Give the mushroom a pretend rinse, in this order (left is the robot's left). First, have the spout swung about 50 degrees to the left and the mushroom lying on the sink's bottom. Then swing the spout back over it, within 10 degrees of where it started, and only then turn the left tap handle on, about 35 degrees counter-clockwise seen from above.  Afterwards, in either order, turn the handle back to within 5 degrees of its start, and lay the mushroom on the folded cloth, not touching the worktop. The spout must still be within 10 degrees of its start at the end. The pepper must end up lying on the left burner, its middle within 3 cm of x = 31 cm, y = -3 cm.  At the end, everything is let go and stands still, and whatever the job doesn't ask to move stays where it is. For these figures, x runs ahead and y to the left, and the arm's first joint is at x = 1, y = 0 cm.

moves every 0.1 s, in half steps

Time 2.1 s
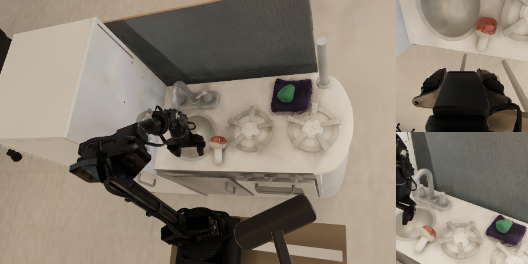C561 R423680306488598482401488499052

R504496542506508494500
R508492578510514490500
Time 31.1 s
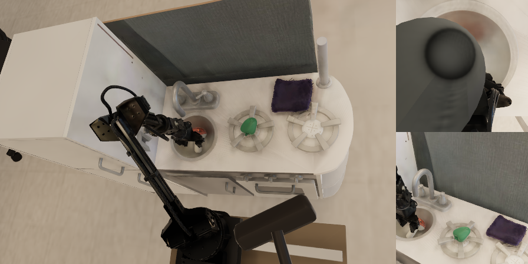C561 R411716325499600504401498513041

R503550501500500500494
R501546497500500500494
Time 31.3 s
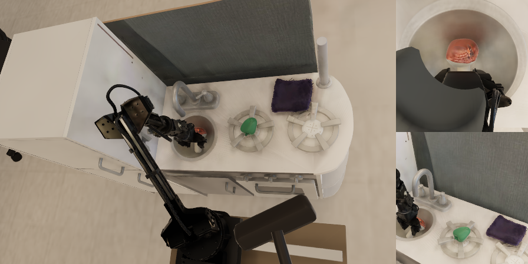C561 R411720326499600505401498513037

R502528496500500500488
R501512497500500500488
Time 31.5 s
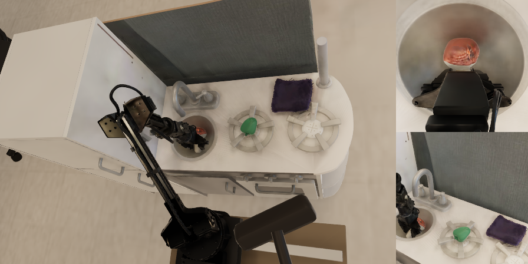C561 R411722325499600504401498513029

R500504500500500500488
R500504500500500500488
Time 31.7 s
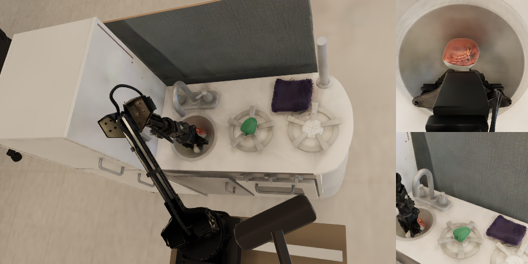C561 R411722325499600505401498513020

R500502500500500500488
R502502499500500500490
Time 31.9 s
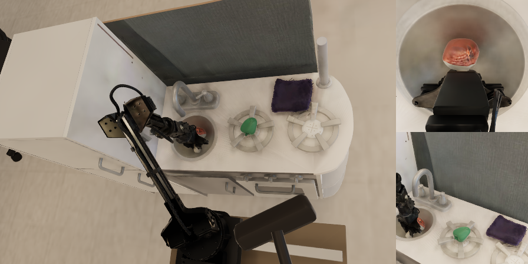C561 R411723325498600505401498513014

R502502499500500500492
R500502500500500500495
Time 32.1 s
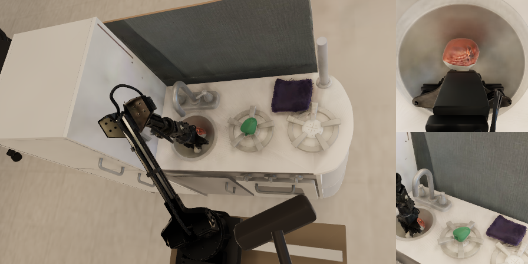C561 R411723325498600505401498512014

R500502500500500500495
R505460493499500498504
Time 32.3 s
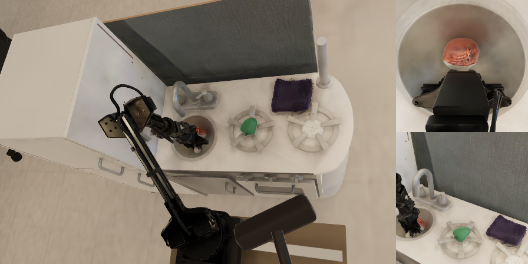C561 R411722326498600505401498512014

R508418486
R520394470495502499500
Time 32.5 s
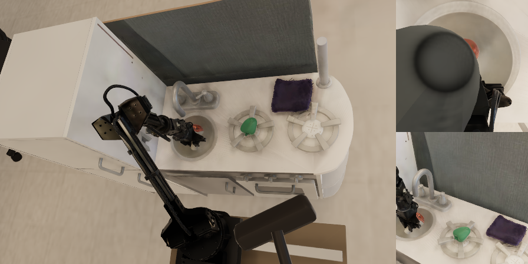C561 R411714325498600506401498512014

R534392455489502497500
R526436469494502497500
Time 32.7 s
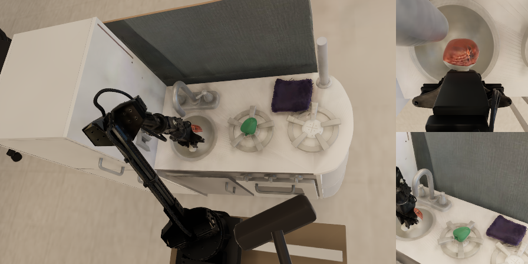C561 R414705321499600503401499514014

R510476490
R504494491
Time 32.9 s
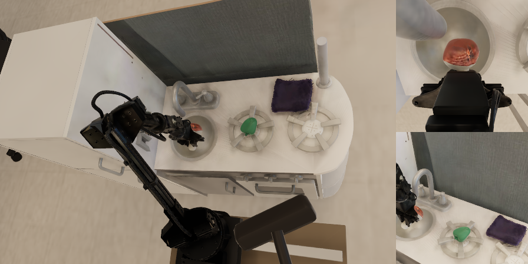C561 R415703321499600503401499513014

R504496491
R504498491
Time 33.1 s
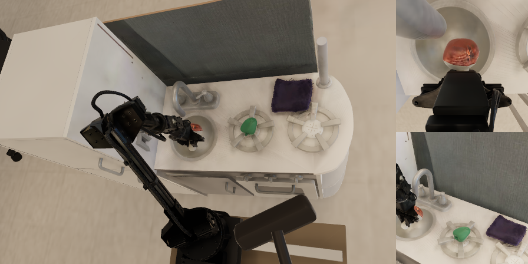C561 R415703321499600503401499513014

R502496492
R503496494
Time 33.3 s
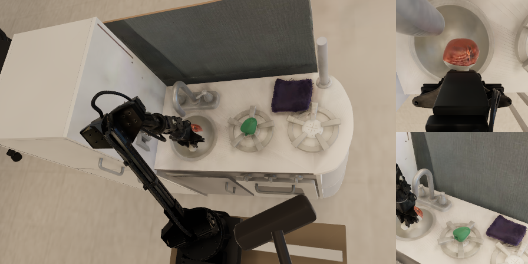C561 R415703320499600502401499513014

R502498496
hold
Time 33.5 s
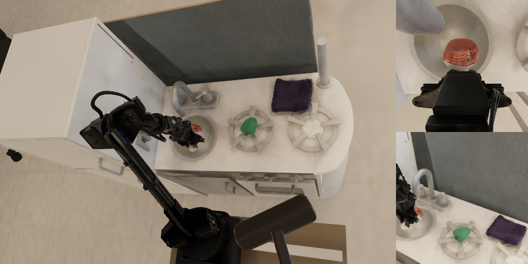C561 R415703320500600502401499513014

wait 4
R535484501
R573470502
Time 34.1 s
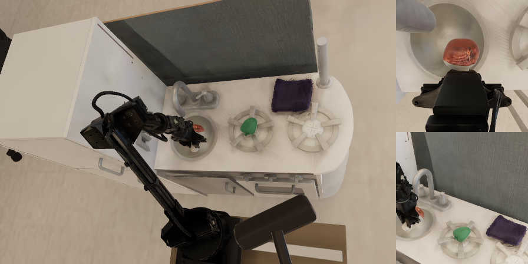C561 R419701320500600501401500513014

R606450519
R620438532
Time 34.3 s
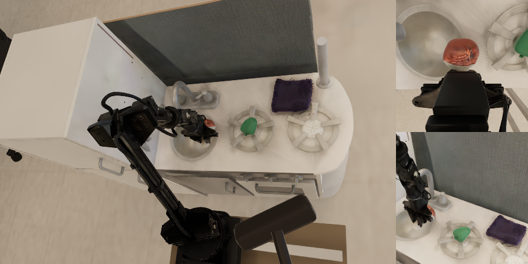C561 R430696321500600500401500512014

R626450549
R628462565504506500500
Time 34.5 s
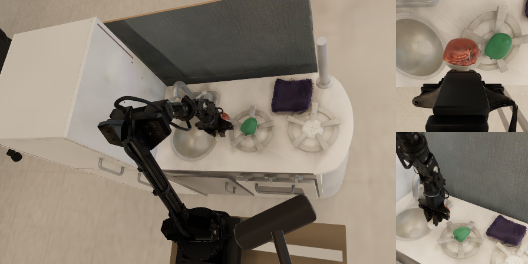C561 R442691324500600498401500512014

R633488573504504500500
R633508573
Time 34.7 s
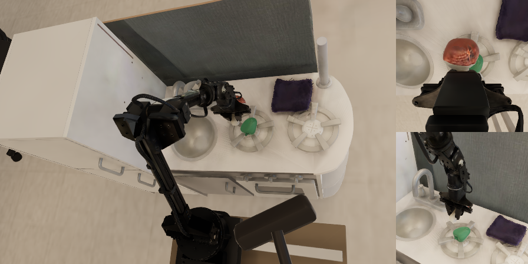C561 R455689332500600501401500512014

R633522566
R633526562
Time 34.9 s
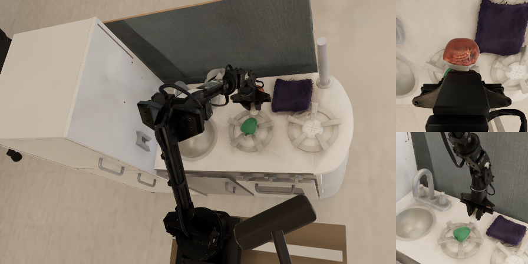C561 R468691339500600501401500512014

R625524559
R613526552
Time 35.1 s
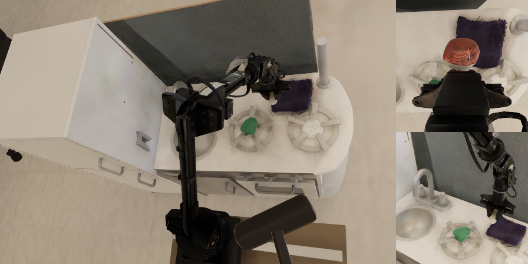C561 R480693345500600501401500513014

R575546533
R537568516
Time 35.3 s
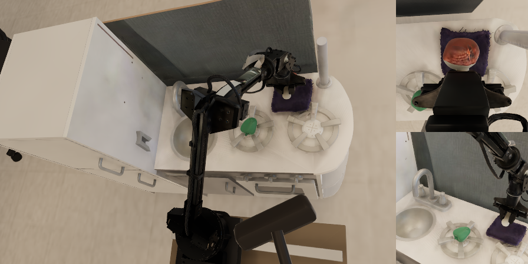C561 R486697347500600501401500515014

R512566505
R503552505
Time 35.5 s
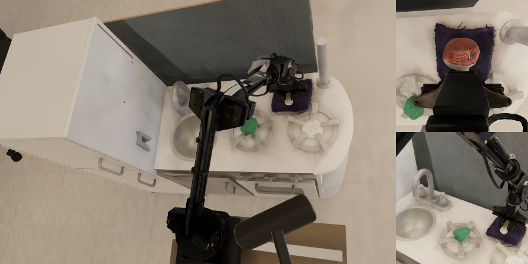C561 R486703346498600498401499515014

R505526509503498498528
R503510510503496498528
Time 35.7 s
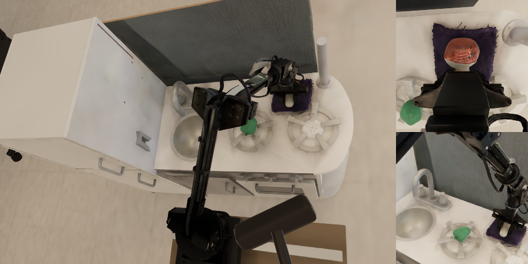C561 R486705346498600498401499515031

R503502510504496500517
R502502511
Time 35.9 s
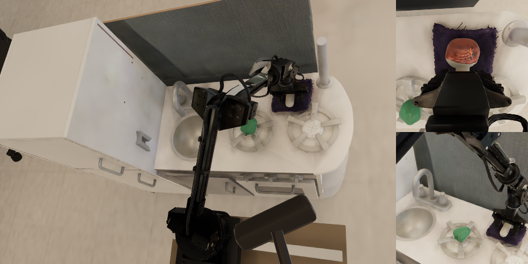C561 R487705346499600498401499514041

R503502510
R502504508
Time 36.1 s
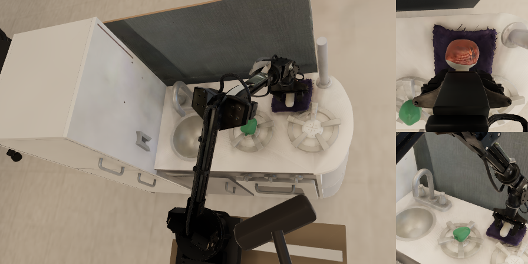C561 R487705347499600499401499513041

R501504506
R499502503
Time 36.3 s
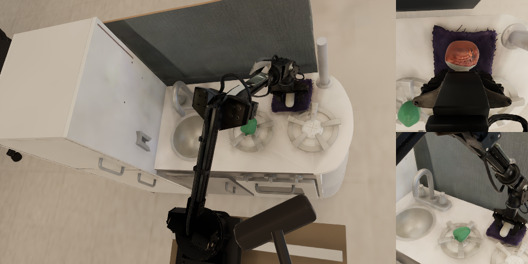C561 R487705347499600499401499513041

hold
hold
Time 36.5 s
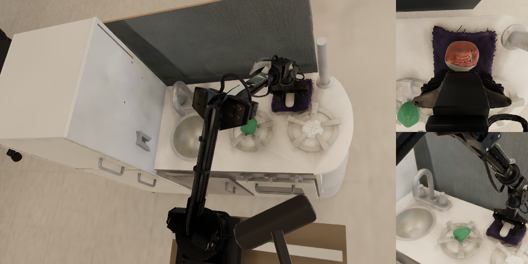C561 R487705347499600500401499512041

hold
R498460497
R496418493
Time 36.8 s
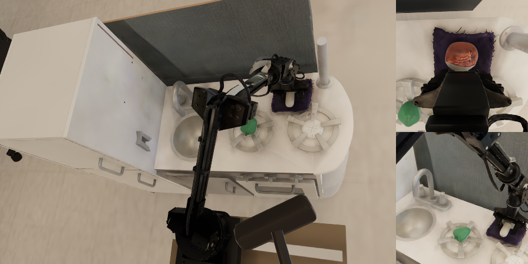C561 R487702348500600501401500512041

R492394482502502499511
R482392469500500500511
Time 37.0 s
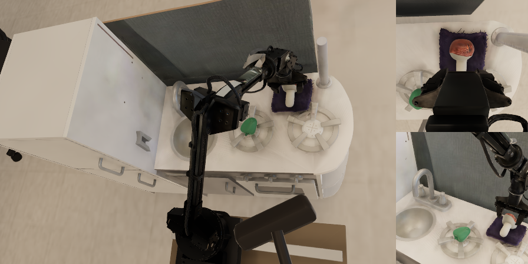C561 R487691347501600503401500512048

R487436473498500501506
R494474490
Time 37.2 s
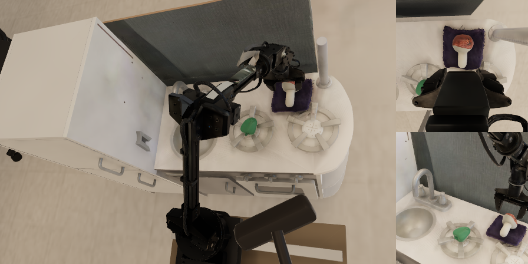C561 R486685346502600504401501512051

R494496490
R494500490
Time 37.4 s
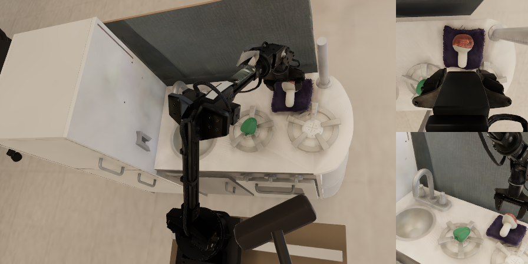C561 R486685346501600504401501512051

R494502490
R497502490
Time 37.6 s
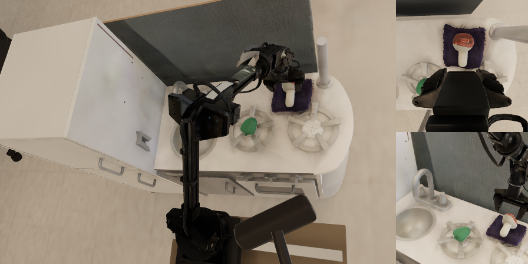C561 R486685345501600503401501512051

R496498493
R496498498
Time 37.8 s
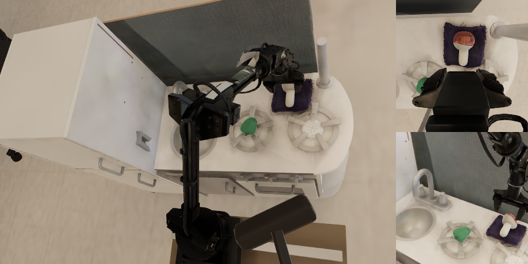C561 R486686344501600502401500512051

hold
hold
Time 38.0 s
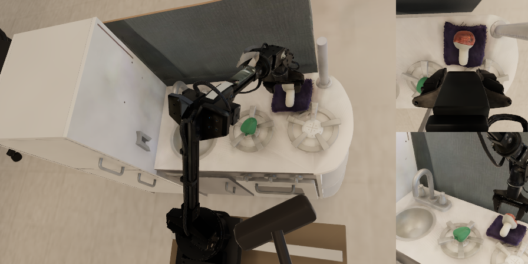C561 R486686344500600502401500512051

hold
hold
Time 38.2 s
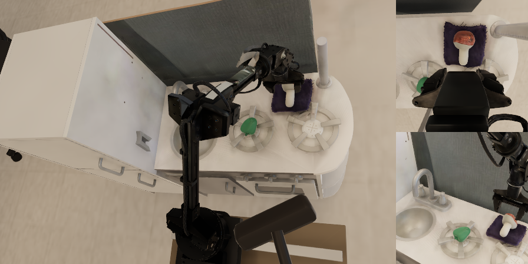C561 R486686344500600502401500512051

hold
hold
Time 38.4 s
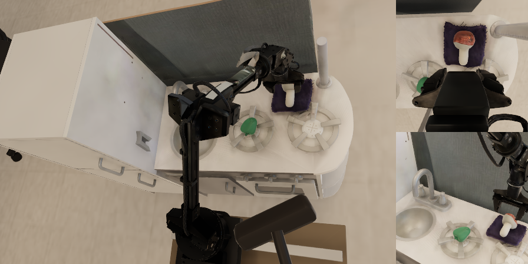C561 R486686344500600502401500512051

hold
hold
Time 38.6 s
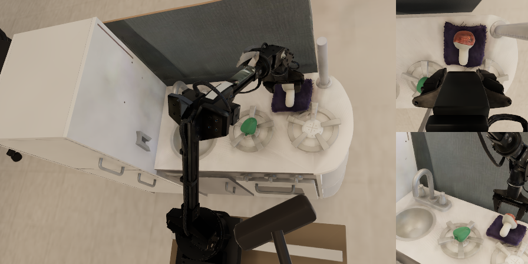C561 R486685344500600502401500512051

hold
hold
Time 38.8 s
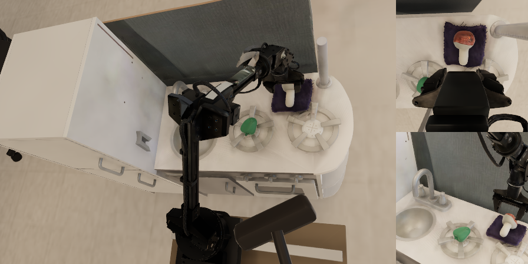C561 R486685344500600502401500512051

hold
hold
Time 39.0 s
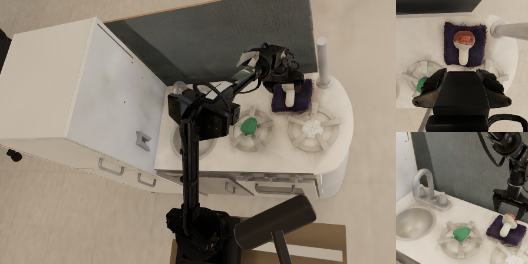C561 R486685344500600502401500512051

done
